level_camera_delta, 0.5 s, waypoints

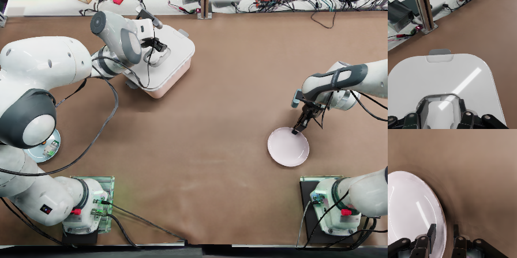R 450 1029 336, -23 88 -41, 45 47 76, 26. L -163 836 670, 39 81 43, 73 0 -68, 44. Camera 1051, -2 95 32, 100 2 0

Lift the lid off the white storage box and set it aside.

R499500500501501500501 L478534496503495497500
